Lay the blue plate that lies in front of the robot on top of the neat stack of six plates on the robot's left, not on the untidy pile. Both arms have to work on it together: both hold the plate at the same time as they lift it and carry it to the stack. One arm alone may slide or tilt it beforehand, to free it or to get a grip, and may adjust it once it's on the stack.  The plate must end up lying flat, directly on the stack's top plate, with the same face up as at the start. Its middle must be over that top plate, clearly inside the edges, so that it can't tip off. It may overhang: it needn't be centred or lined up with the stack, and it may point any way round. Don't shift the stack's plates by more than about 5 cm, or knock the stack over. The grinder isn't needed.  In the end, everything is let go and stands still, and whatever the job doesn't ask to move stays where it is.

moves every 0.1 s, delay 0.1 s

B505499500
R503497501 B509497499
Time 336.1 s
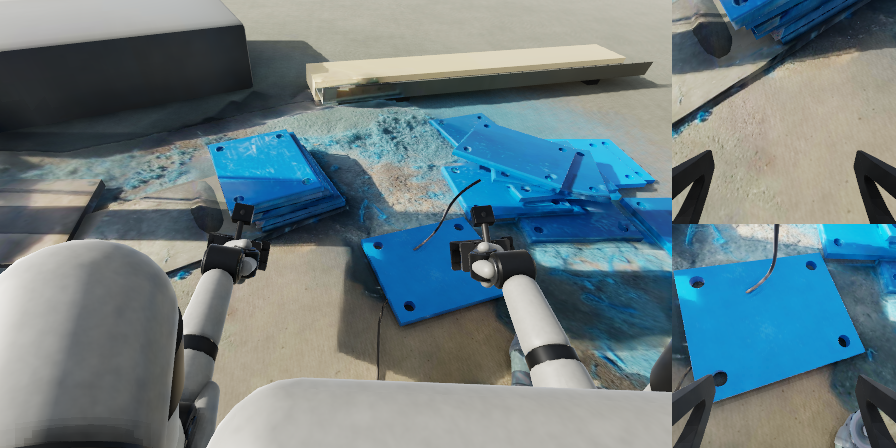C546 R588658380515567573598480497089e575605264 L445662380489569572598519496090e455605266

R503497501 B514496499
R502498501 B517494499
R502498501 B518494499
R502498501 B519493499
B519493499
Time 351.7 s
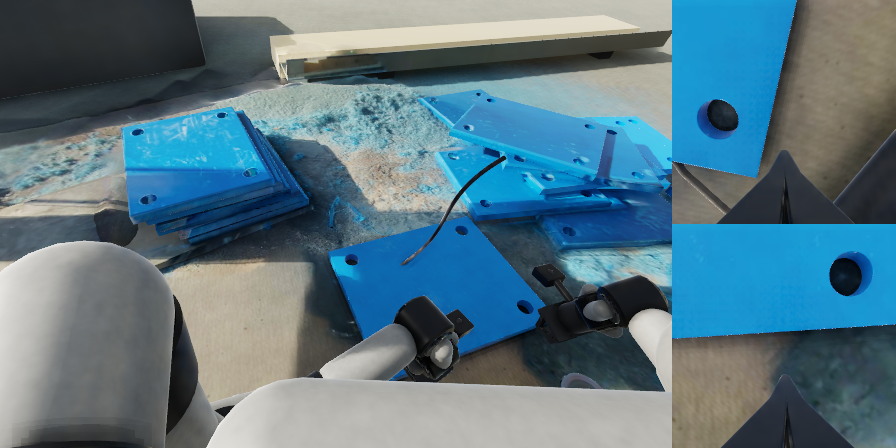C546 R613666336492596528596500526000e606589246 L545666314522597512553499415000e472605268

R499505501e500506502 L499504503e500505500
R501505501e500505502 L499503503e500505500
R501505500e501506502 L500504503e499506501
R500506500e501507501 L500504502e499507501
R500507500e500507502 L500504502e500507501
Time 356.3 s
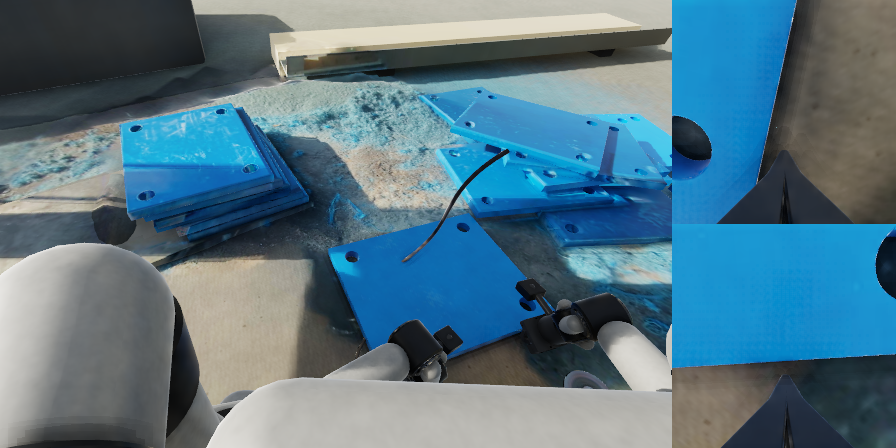C546 R615681338492596527596500529000e607594252 L549681313521597514555501416000e479606264

R497502506501500499500 L498502507
R496500507 L498500509
R496499506501500500500 L498499509
R496497506 L498499508502499500500
R496496507502499501500 L498498508
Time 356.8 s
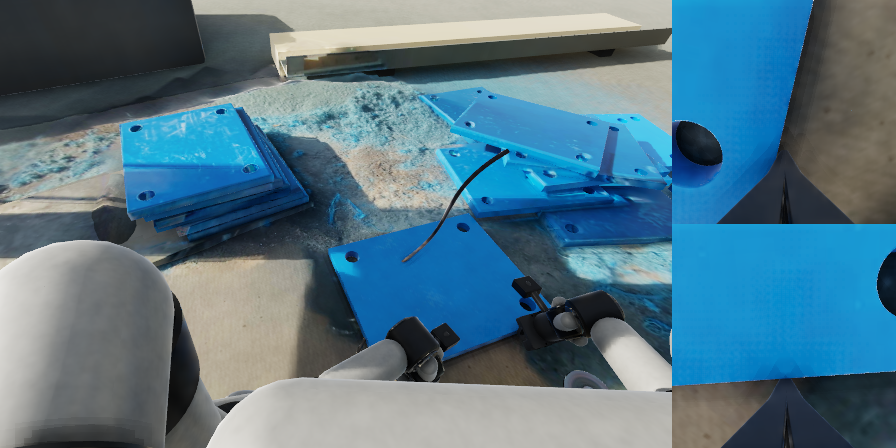C546 R614682340493596528596499529000e606594254 L548682315521597514555500416000e479606266

R496496508 L497498509
R495495510 L496498510503499501500
R495494512503499501500 L495497512503499501500
R495494511503499501500 L496497512503499501500
R496495510503499501500 L496497511503499501500
R496495509 L496497511503499501500
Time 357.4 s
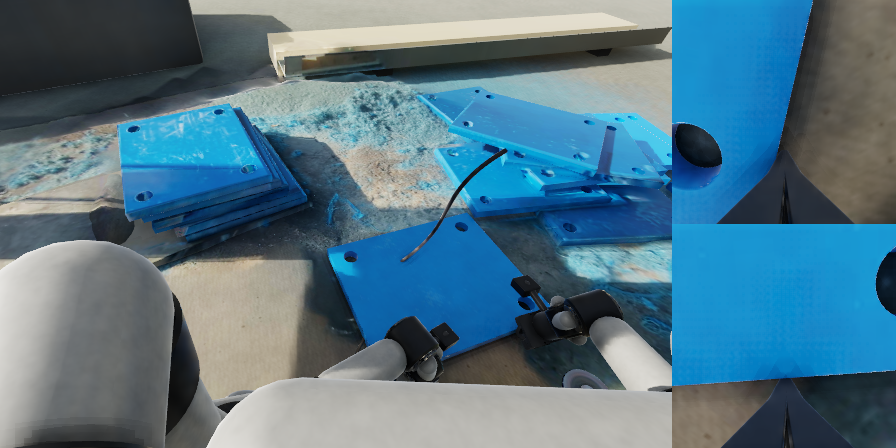C546 R614682341492596528596499529000e606594254 L548682315521597514555500417000e479606266

R496495509 L496497511503499501500
R496495509 L496497511503499501500
R496495509 L496497511503499501500
R496495509 L497497510
R497495508 L497497510
R497496508 L497497510
R498496507 L497497511
R498496507 L497497510
R498496507 L497498510
R498496507 L497497510
R498496507 L497498510
R498496507 L497497510
R498496507 L497497510
R498496507 L497497510
R498496507 L497497510
R497495509 L496497512503499501500
R496494510 L495497514504499501500
R495493512503499501500 L494497515504499501500
R495492513503499501500 L494496516504499501500
R494492513504499501500 L493496517504499501500
R494492514504499501500 L493496517504498501500
R495493512503499501500 L493497515504498501500
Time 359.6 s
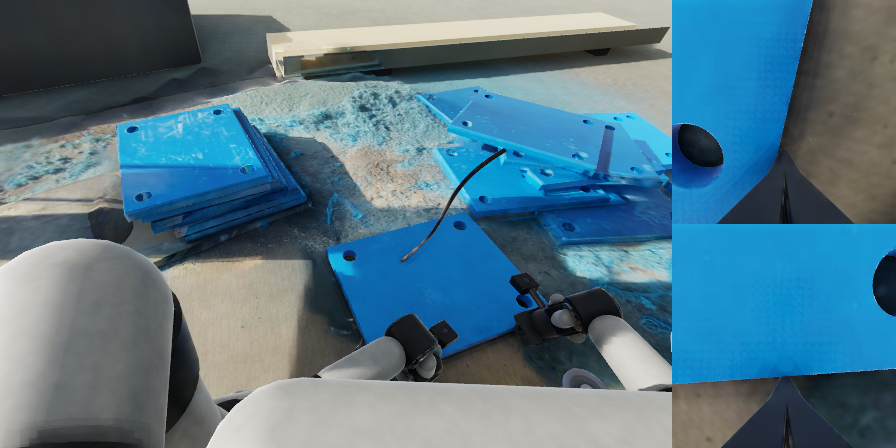C546 R613681342492595530596499529000e606594254 L548682316521597515555501417000e478606266

R496494509 L495497513504499502500
R497495508 L495497512504499502500
R497495508 L494498512504499502500
R497495508 L494498511504499502500
R497495508 L494498511504499502500
R497495508 L494498511504499502500
R497495508 L494498511504499502500
R497495508 L494498512504499502500
R496495508 L494498512504499502500
R497495508 L494498511504499502500
R497495508 L494498511504499502500
R497495508 L494498512504499502500
R495497513500500501500 L494499512502499502500
R492498518498501501500 L494500513500500501500
R500500500500500500500 L500500500 B500500500
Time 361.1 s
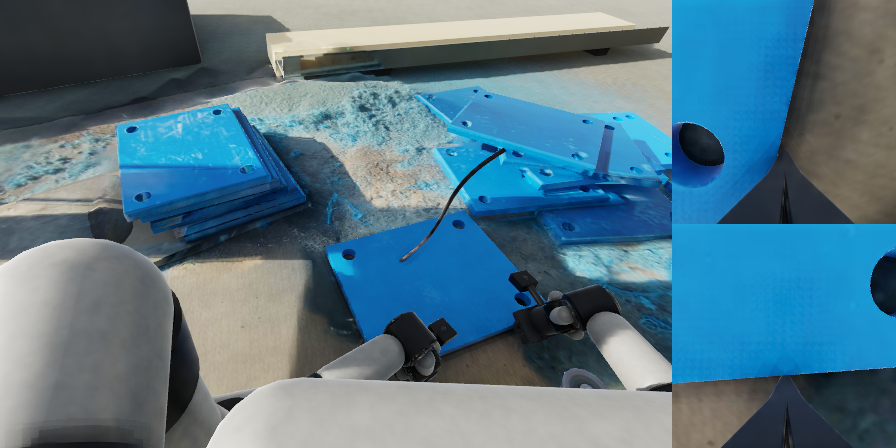C546 R612680344491595530596500529000e605594255 L547682317521597515556501417000e478605267

R500500500 L500500500500500500500 B500500500
R502510483497501500500
R504517479494502500500
R505515483495502499500
R505512485495502499500
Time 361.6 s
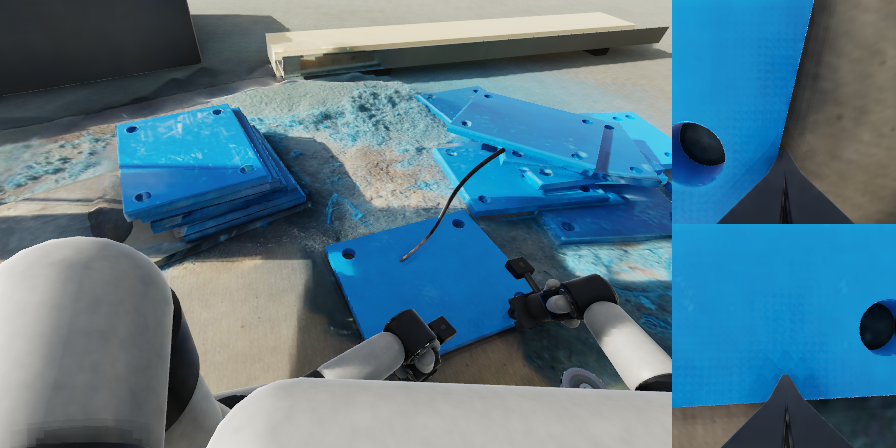C546 R610675350490593535595499531000e605594257 L547681318521597515556501417000e479605267

R505512485495501499500
R505513485495501499500
R504509489497501500500
R502506493
R501504496
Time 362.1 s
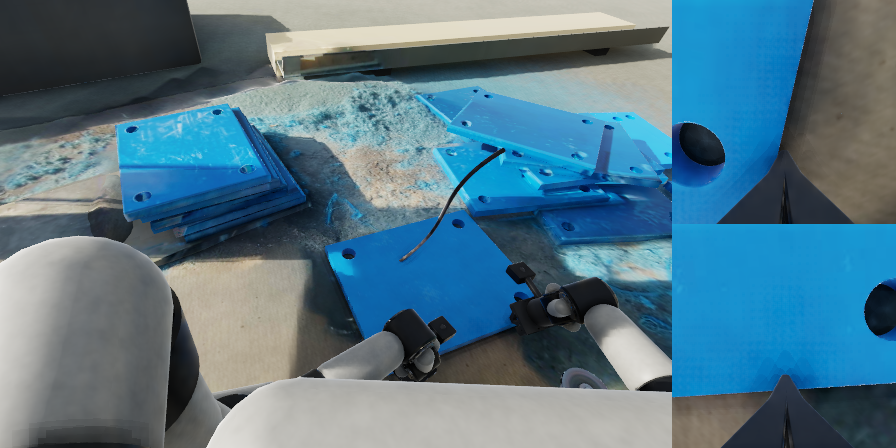C546 R611678347491594532595499530000e605594256 L547681318521597514556500417000e478605267

R500502499
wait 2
R501501489502502501500
R501501479504504502500
R501504472504505501500
R498507472503504501500
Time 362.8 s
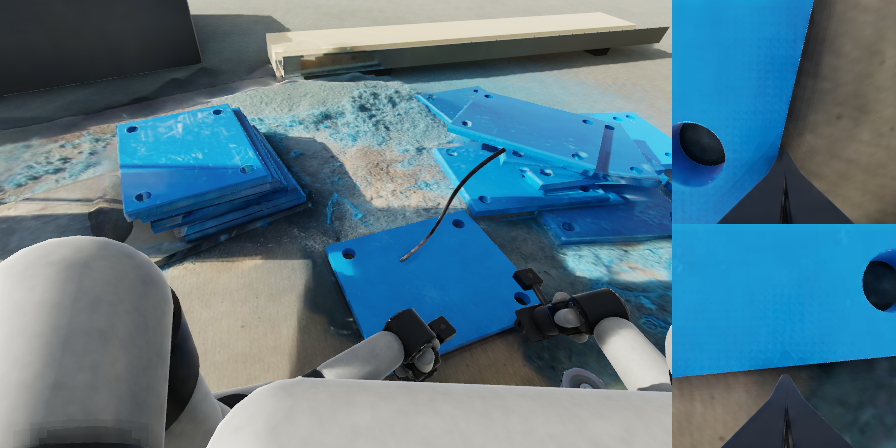C546 R612677341490593535597500526000e606595250 L547681318521597514556500417000e478605267

R497504482503502501500
R500501494505480492500
R500499501506459483500
R502498501505449478500
R503498500505449478500
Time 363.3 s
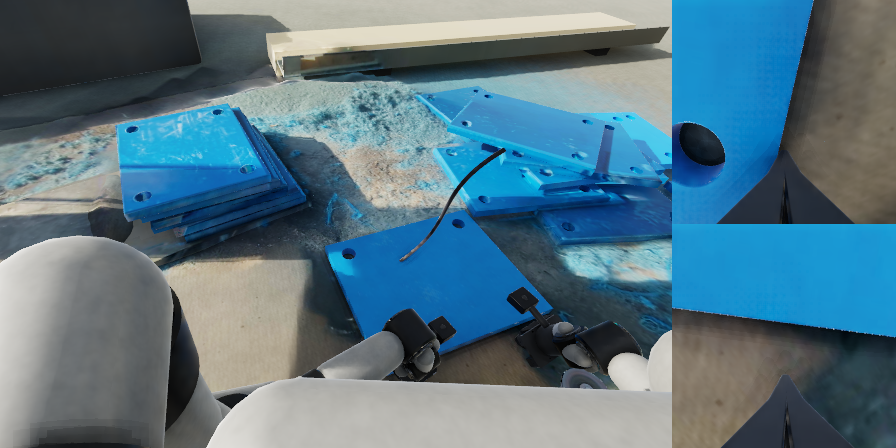C546 R610679335490592538582486555000e611591242 L547681318521597514556500417000e478605267

R504498501506449478500
R505499500505450478500
R503500500505450478500
R502499502505450478500
R502504504503471487500
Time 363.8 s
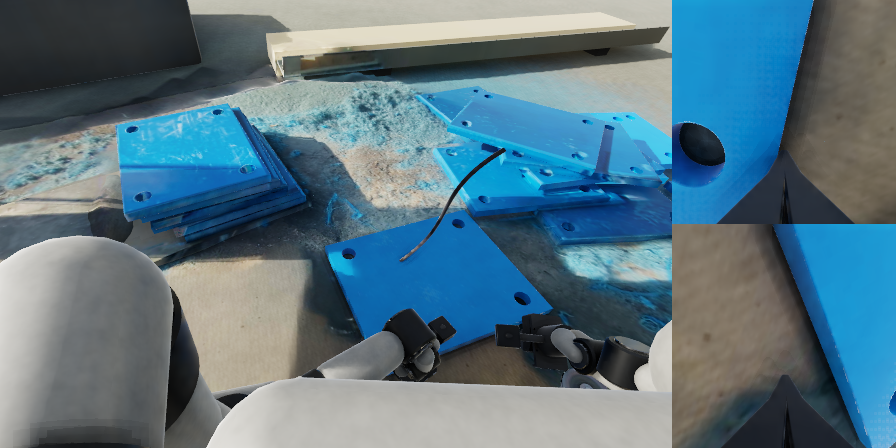C546 R611680333490592538498462592000e620579247 L547681318521597514556500417000e478605267

R500507506502491497500
R497510506
R493510504
R494507503
R494505505
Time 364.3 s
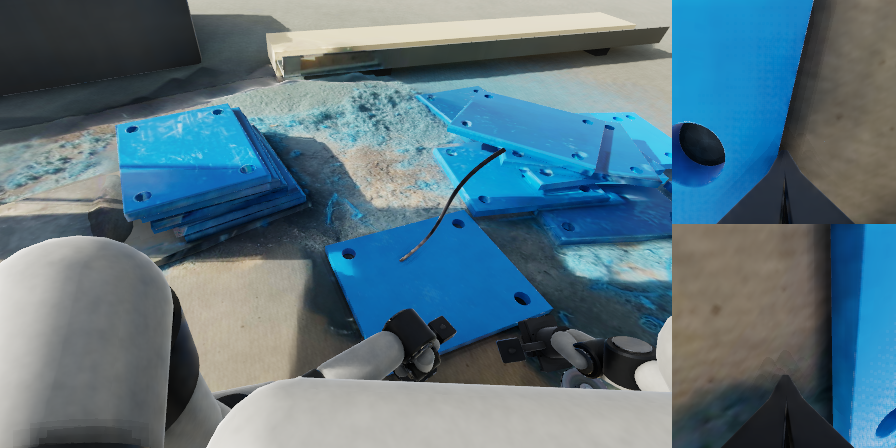C546 R613683334491592538480461590000e619580249 L547681318521597514556500417000e478605267

R495506506
R494508505
R494506503
R494503503
R495502502
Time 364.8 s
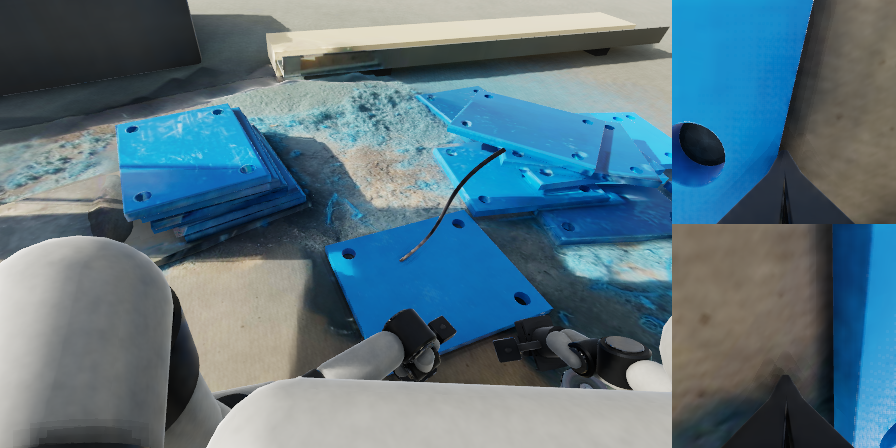C546 R613685336491592538480461590000e617582250 L547681318521597514556500417000e478605267

R495501502
R495501501
R495501501
R496501501
R497502501
R498502501
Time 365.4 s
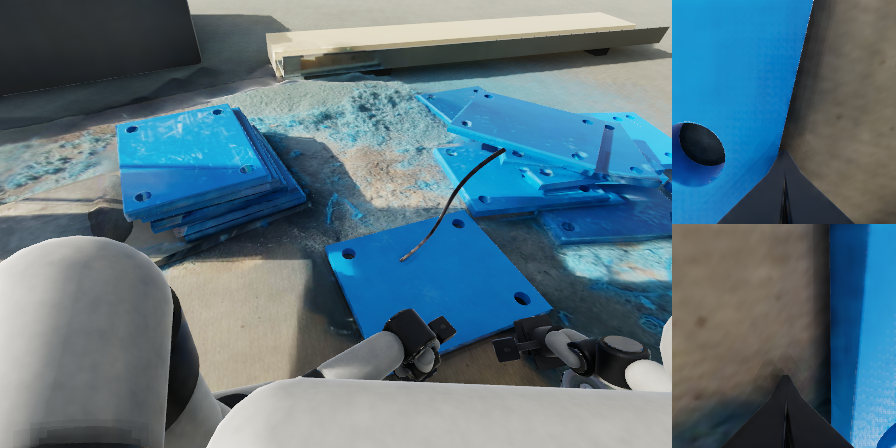C546 R612685336490592538479460590000e617582251 L547681318521597514556500417000e478605267

R499502500
hold
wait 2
R503497502502500499500
R505494504504500499500
R502494507504500499500
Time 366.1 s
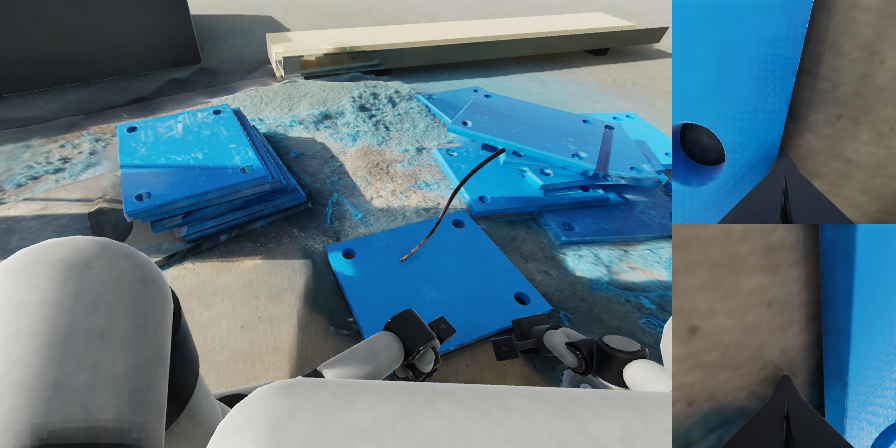C546 R611684337489591540479458589000e617583251 L547681318521597514556500417000e478605267

R501498507
R500498509
R500498508
R500499509
R500500508
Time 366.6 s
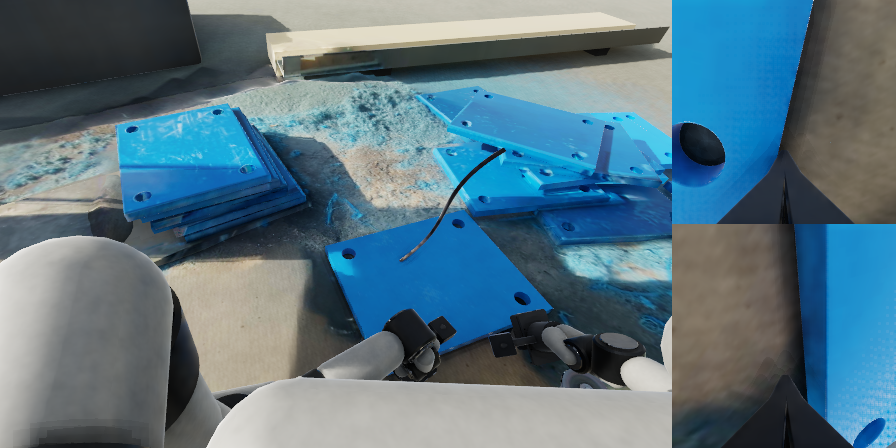C546 R610683340490590543479456587000e616583251 L547681318521597514556500417000e478605267

R501500506
R501501503
R502502500
hold
hold
